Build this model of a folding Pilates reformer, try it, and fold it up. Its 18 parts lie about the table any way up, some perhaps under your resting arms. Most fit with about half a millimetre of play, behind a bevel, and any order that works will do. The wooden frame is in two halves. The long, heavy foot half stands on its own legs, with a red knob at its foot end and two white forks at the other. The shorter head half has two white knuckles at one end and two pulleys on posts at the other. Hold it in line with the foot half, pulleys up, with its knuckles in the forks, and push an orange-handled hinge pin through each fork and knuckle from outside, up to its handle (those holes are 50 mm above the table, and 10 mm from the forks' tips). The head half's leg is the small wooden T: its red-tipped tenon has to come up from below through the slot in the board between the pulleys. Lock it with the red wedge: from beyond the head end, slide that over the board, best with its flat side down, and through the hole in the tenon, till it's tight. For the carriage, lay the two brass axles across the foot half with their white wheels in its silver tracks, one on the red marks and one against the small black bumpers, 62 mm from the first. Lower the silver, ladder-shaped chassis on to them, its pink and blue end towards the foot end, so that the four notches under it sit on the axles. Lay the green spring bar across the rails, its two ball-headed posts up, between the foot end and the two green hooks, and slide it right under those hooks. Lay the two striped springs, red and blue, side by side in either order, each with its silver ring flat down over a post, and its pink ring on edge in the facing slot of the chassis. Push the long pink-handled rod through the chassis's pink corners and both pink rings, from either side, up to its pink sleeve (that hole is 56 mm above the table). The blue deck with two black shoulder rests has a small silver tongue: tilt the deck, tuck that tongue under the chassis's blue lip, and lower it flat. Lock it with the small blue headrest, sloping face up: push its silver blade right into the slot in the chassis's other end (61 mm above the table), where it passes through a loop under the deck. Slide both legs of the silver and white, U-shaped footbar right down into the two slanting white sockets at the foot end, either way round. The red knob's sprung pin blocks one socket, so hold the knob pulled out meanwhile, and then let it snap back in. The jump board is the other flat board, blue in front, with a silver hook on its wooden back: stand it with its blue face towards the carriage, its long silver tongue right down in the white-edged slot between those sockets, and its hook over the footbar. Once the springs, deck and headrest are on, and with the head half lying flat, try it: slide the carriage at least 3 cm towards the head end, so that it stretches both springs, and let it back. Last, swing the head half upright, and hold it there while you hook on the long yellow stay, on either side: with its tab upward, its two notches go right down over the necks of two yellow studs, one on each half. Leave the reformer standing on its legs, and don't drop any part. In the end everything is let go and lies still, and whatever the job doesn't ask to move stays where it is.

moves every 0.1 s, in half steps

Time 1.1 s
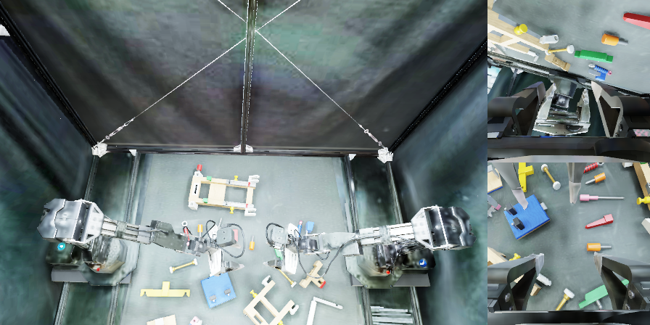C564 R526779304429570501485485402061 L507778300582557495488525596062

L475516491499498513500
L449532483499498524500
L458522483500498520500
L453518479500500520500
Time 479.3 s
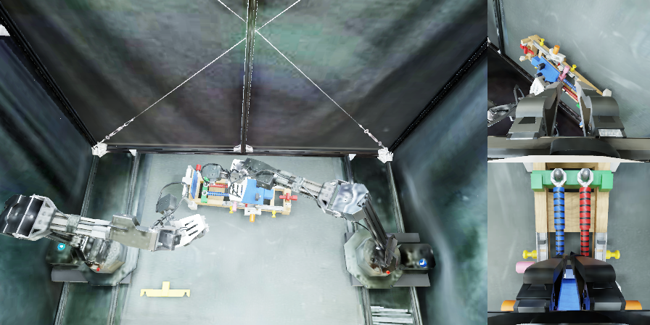C564 R496790363474596502491500400002 L478750314547582534423556471017

R480502506
R472502506
R462512490
R456516473496496499500
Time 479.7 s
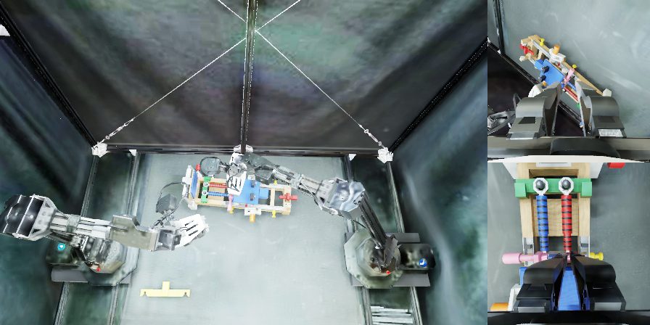C564 R494788368473596505489502401002 L478750314547582534423556471017

R452516469494496500500
R452518463496494499500
R449516460496494499500
R452516458494494500500
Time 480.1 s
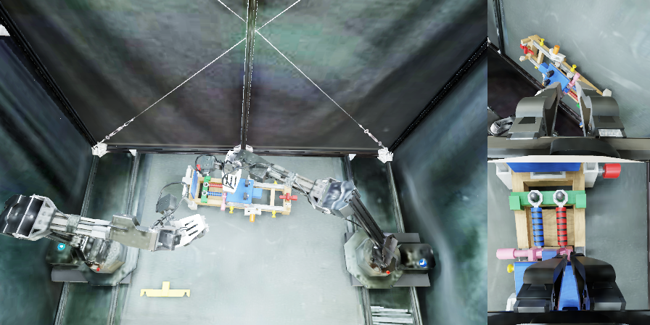C564 R491789371474597505488502401002 L478750314547582534423556471017

R455514455496494501500
R456512453496494501500
R456512450496492501500
R463496449497492500500
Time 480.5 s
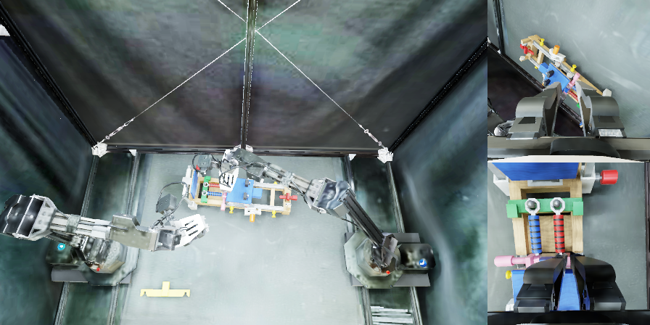C564 R489789372474597504488501401002 L478750314547582534423556471017

R472480446497492500500
R477470443496492501500
R477462446497492503500
R475466446499492504500
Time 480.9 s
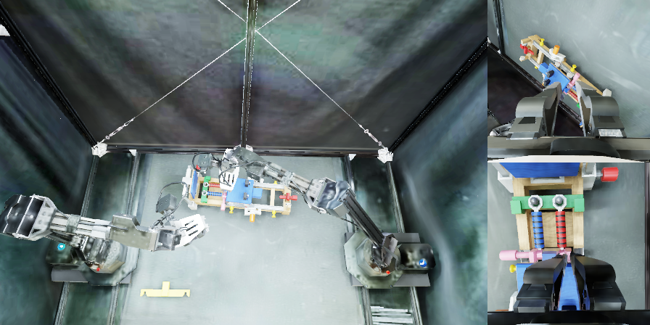C564 R490785371477597503488501401002 L478750314547582534423556471017

R472472449499492507500
R469482449497492506500
R469488452499492504500
R472492449497492503500
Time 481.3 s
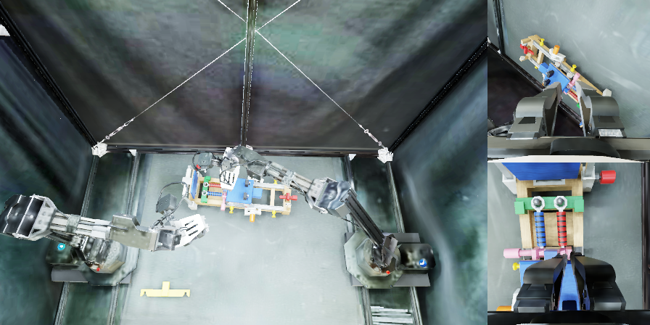C564 R490784371476597504488501401002 L478750314547582534423556471017

R469490452499494504500
R473492456499494504500
R482494470
R492494489
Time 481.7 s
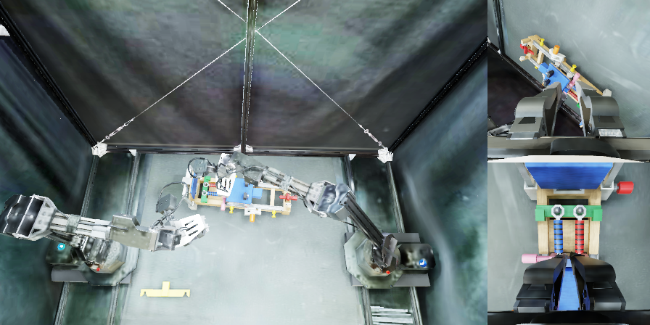C564 R486784364475597502492500400002 L478750314547582534423556471017

R497496500
R500496503
R500498506
R501498504
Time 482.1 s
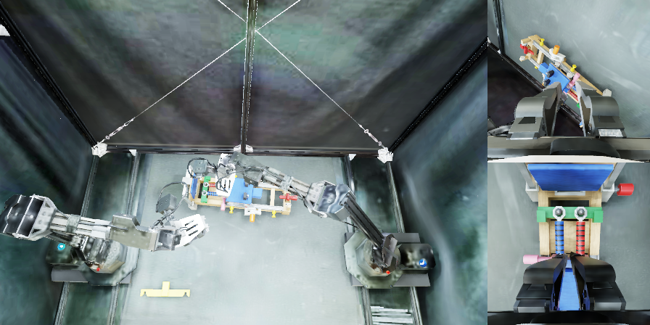C564 R486783364474597502492500400002 L478750314547582534423556471017

hold
R504500504
R504500504
R503502503
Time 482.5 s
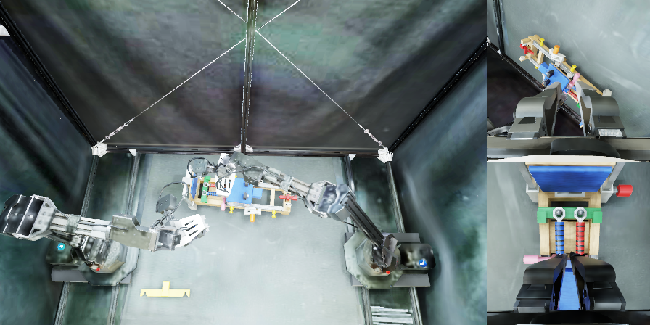C564 R486782364473596502492500400002 L478750314547582534423556471017

R503504503
R503504503
hold
R501504499
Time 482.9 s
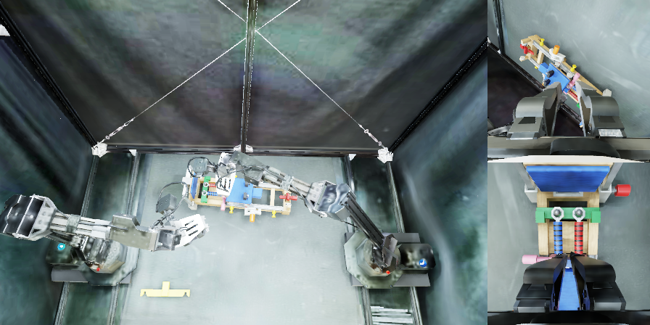C564 R486783365473596502491500400002 L478750314547582534423556471017

R501506499
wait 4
R521486516501504499500 L493522484497506506500
R544472530500508497500 L487544467494510511500
R541468530501508499500 L486544469494510511500
R549468535503510497500 L482546465494512514500
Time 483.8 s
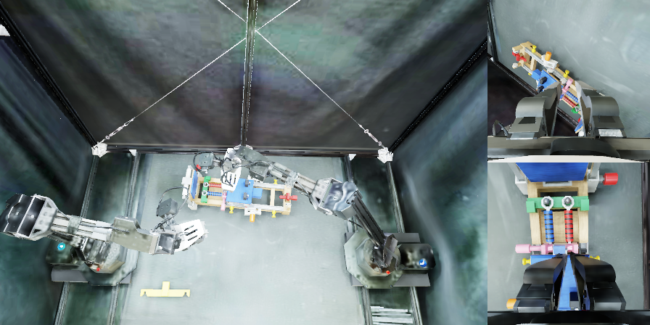C564 R492779369475597504487500401002 L476755310544585530419552472017

R558468533503510497500 L477554460494514517500
R564462533503510497500 L473564453492516520500
R547472524501508499500 L480546466494512514500
R548474525503508497500 L477546469494510514527
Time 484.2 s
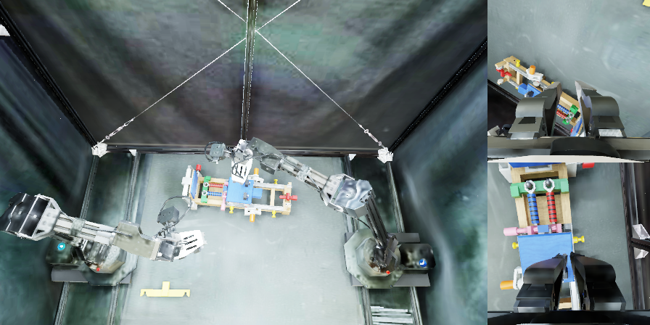C564 R501774374476597506482502402002 L473763304538589524413543477023

R557474520503508497500 L470554462492512517527
R569466527504510496500 L465560456492514520515
R549476521503508497500 L473544467494510514500
R554480520501508496500 L470544470494510514500
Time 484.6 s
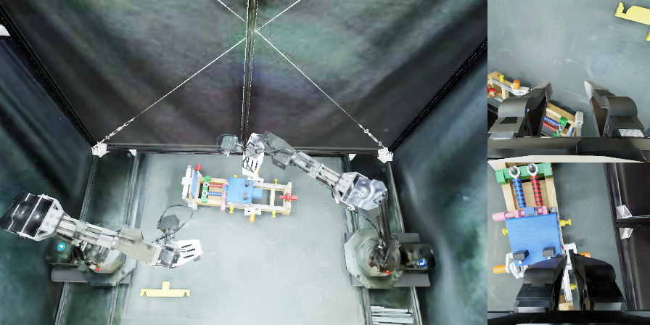C564 R511768378478597509476504403002 L468771298532593518408535481043

R564480516501508496500 L463548466492512517500
R574474517501510496500 L455558460492514520500
R554482517503508497500 L467542470494510514500
R555488513501508496500 L463542472496508516500
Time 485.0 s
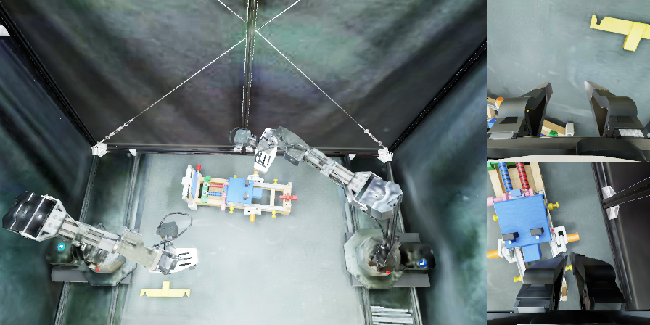C564 R522764380480597512471505404002 L463778292524596512404526485043

R564488507500508494500 L455546469493510518500
R575482510503510494500 L446554463493512521500
R557488509501508496500 L462540473493508516500
R554494506501508496500 L456540473493508516500
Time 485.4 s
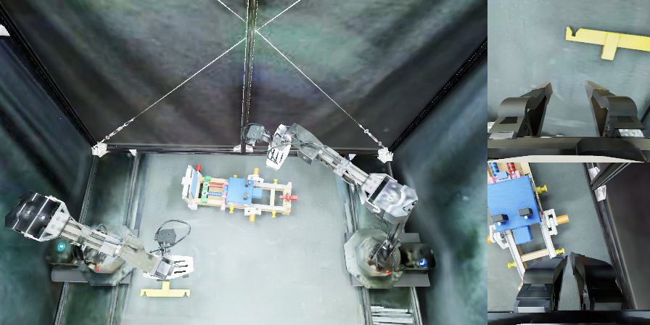C564 R532760382482597514466507406002 L456785287516599507402516490043

R557496503500508494500 L448544473493508518500
R559496503500508494500 L442548470493510521500
R541500504499506496500 L459534479494506514500
R533502501 L463530483496504513500
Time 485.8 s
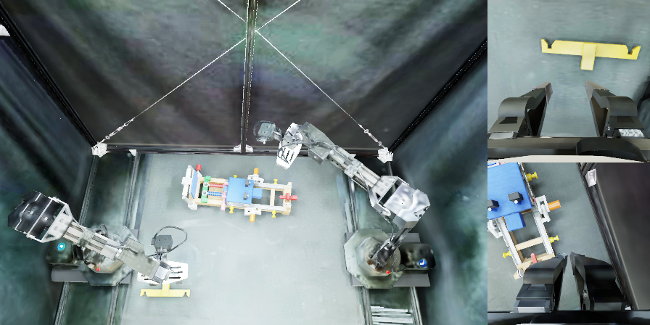C564 R541757382484597515462508408002 L449791283507600503400507494043

R527506499499502496500 L463530486497504511500
R525504500 L465530487497506511500
R521508501499502496500 L470528490497504508500
R516508501 L476522493497502508500
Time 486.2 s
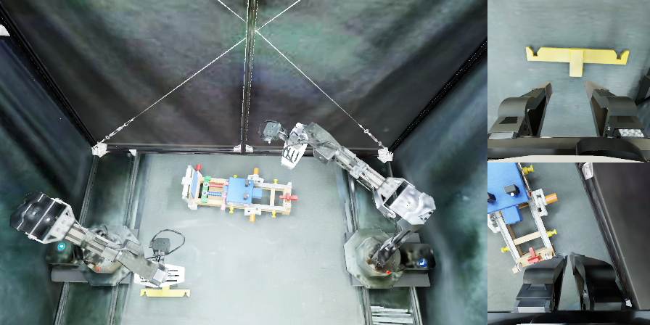C564 R545756382484598516460508409002 L444795281503600501400503497043

R510510501 L483520494499502507500
R504510501 L487520496
R503512503 L489522497
R501512501 L489524500
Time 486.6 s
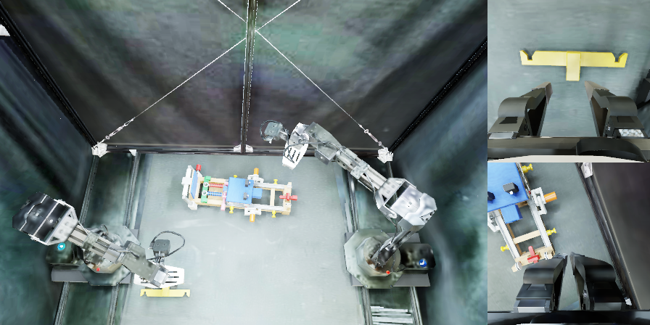C564 R545756382485598516460509409002 L444797281501600501400501498043

R501512501 L489524500
R501512501 L490518499
R501512501 L489512500
R499510501 L490506501
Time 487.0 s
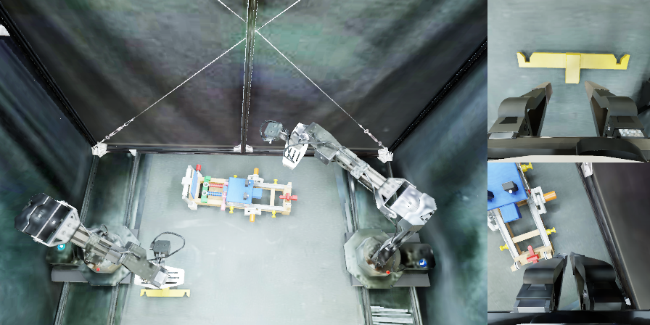C564 R546757382485598516460509409002 L443799281501600501400501498043

R500510500 L490506501
R500506500 L490506501
L490506501
L494504500
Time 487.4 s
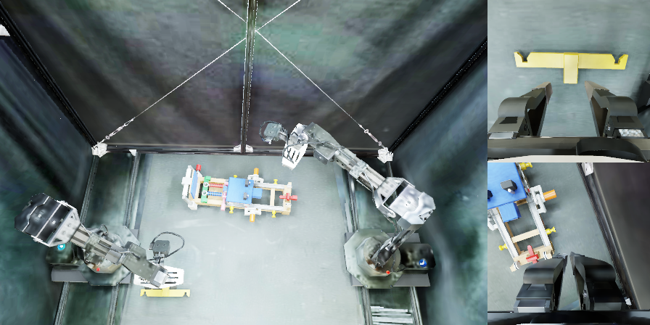C564 R546758382486598515460509409002 L443800281500600501400500498043

L496502499
hold
hold
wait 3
L500518500
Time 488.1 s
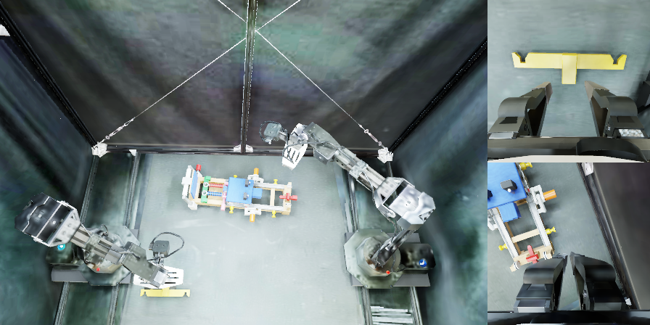C564 R546758382486598515460509409002 L442801281500600501400500498043

L500536500
L500540500
L500538500
L501524499
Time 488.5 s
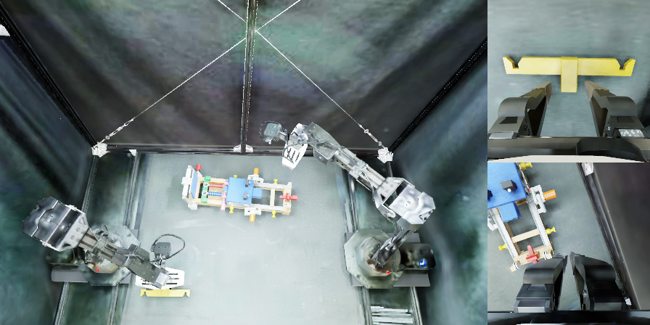C564 R546758382486598515460509409002 L442807280500600501400500498043

L500516500
L500506500
hold
hold
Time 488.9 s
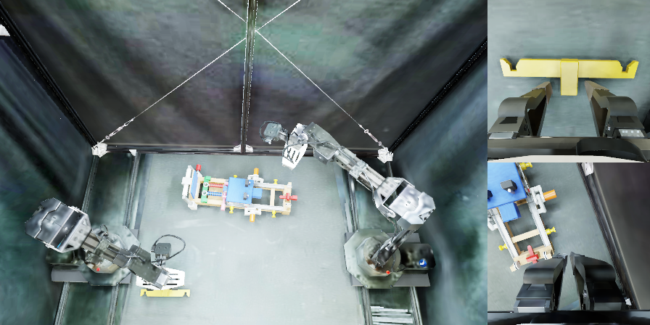C564 R546758382486598515460509409002 L442808280500600501400500498043

hold
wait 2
L501500501500498500466
L500500500500500500466
L500500500500500500479
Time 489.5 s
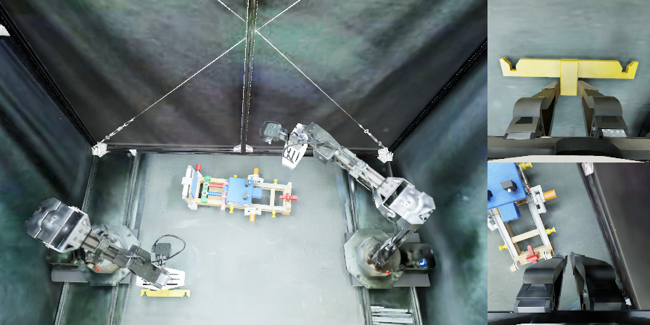C564 R546758382486598515460509409002 L442808280500600500400500498021

L499500501500500500489
L499500501500500500489
L500500500500500500489
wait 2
L499492501
L500484500
L501470501
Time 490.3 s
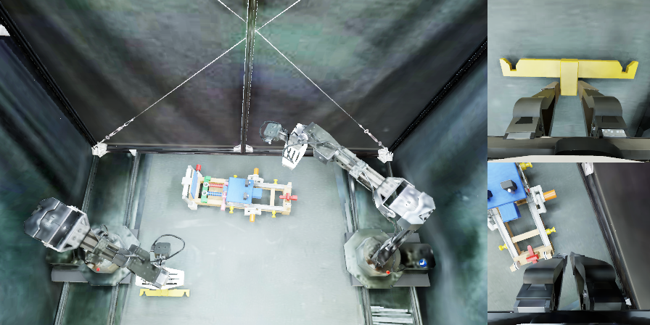C564 R546758382486598515460509409002 L441807281499600501400499498021

L504458499
L506450497
L511448494
L510464496
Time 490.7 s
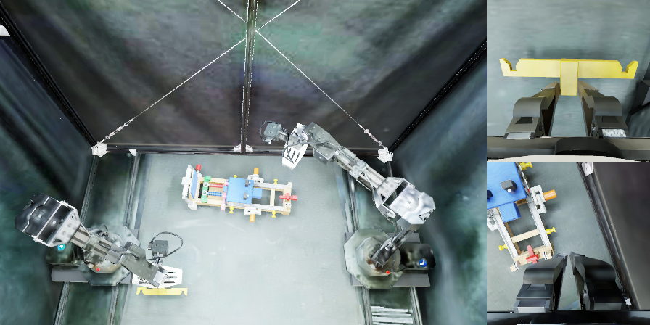C564 R546758382486598515460509409002 L441800281499600501400499498021

L511480494
L511490494
L513492496
L511492494
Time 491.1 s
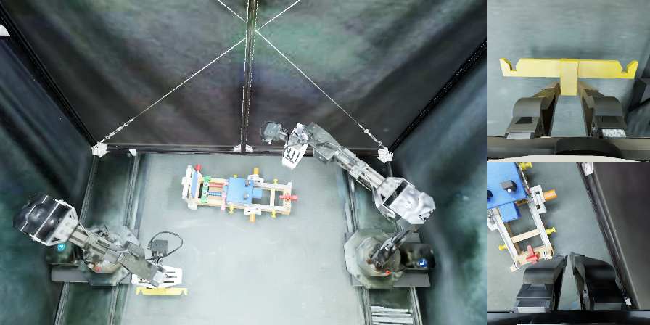C564 R546758382486598515460509409002 L441799281499600501400499498021

L511492494
L508494497
L504496499
hold
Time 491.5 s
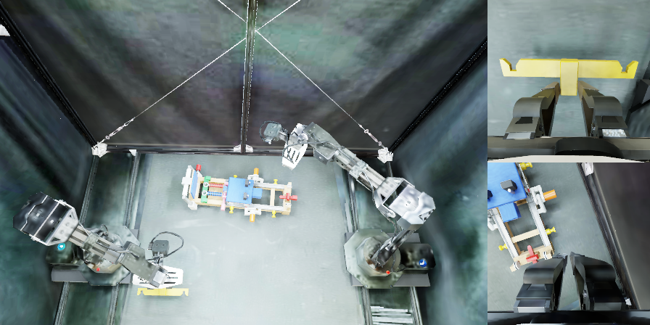C564 R546758382486598515460509409002 L442798280500600501400500498021

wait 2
R504514490490512504500
R507530479480522508500
R511540475473532513500
R513542473470534513500
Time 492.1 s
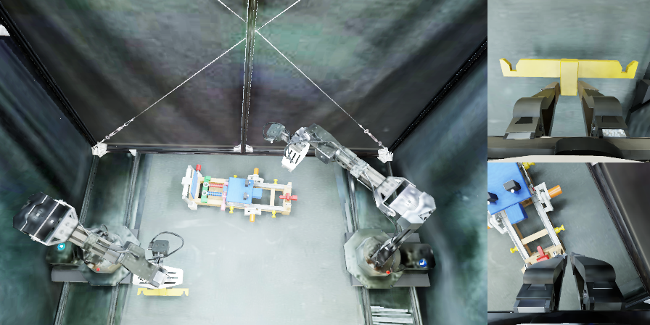C564 R547763379482598506449496414002 L442798280500600501400500498021

R513536473470534513529
R510532470473534513529
R507530470472534511518
R507524473473536513500
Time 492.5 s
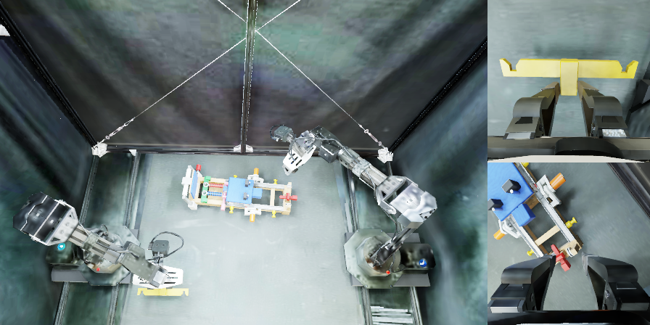C564 R548769374476597493433478429031 L442798280500600501400500498021

R507520473473534513500
R509520475475536511500
R507514476475536511500
R506512475475536511500
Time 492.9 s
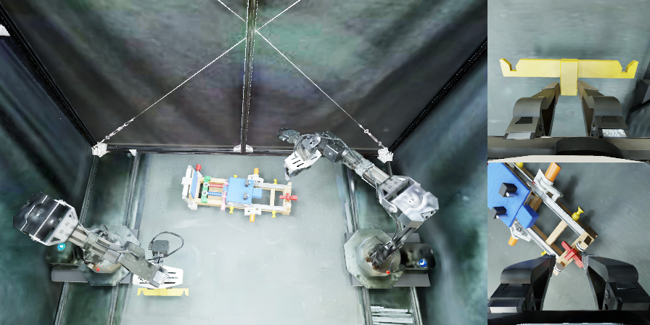C564 R549774370468593483422464449031 L442798280500600501400500498021

R504510476475536511500
R506508480473536510500
R503506480473536510500
R504508482473536510500
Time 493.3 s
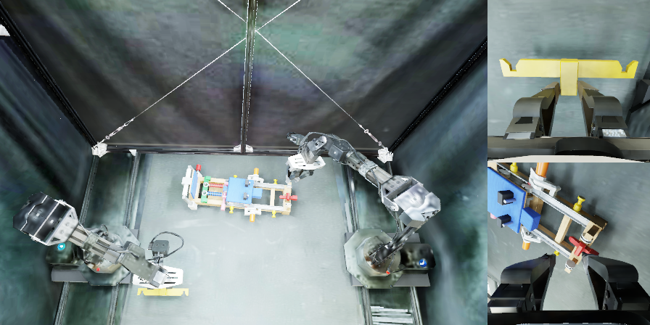C564 R550777367459588476415453474031 L442798280500600501400500498021

R503508483475536508500
R503504486475536508500
R503504486475536508500
R501500487476536510500
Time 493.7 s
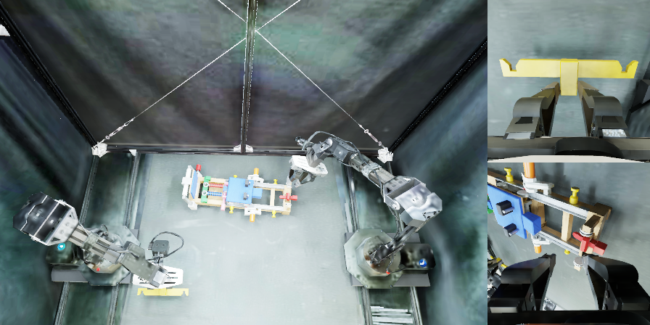C564 R551779364449582473415448501031 L442798280500600501400500498021

R503502489475536508500
R504502490475536508500
R504502490473536507500
R504500493473536507500
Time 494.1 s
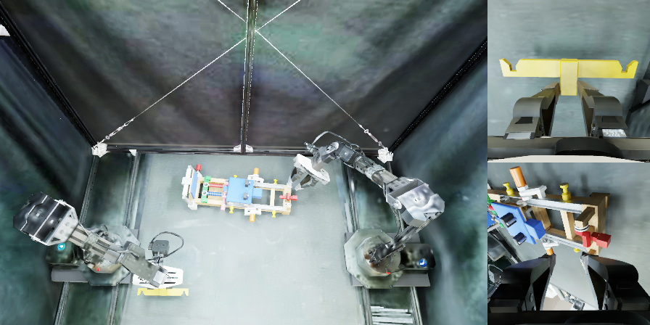C564 R551780363440575473420447528031 L442798280500600501400500498021

R504500493475536508500
R506500494475536508500
R506500497473536507500
R507500499473536507500
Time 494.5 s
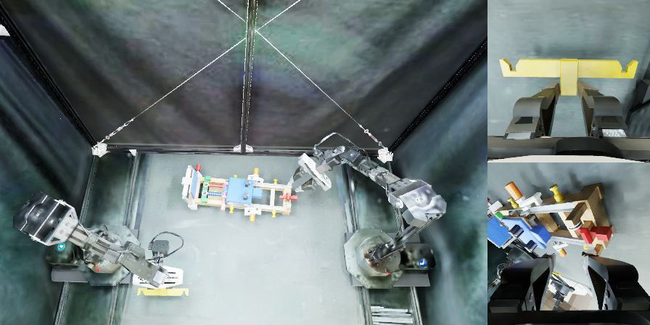C564 R552781363431568476433451556031 L442798280500600501400500498021

R508502500473536507500
R507502499473536507500
R508500500473538507500
R510502501473536507500
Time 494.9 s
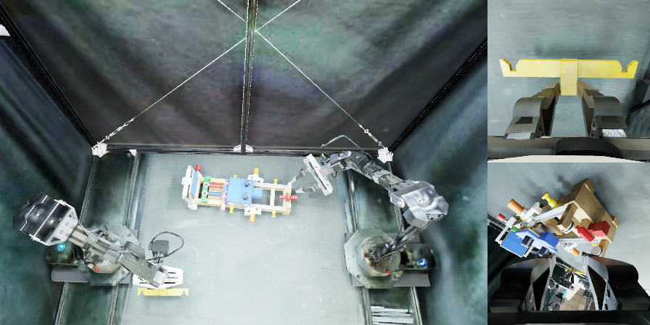C564 R553781364424563481447459574031 L442798280500600501400500498021

R510502501472536508500
R511504503472536508500
R513502504472536508500
R513502504472536506500
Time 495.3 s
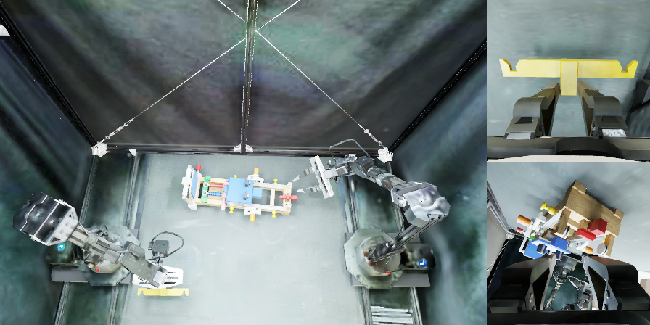C564 R555782365419557488467471590031 L442798280500600501400500498021

R516504504472536506500
R517506503472536508500
R518508504472536508500
R520506506472536508500
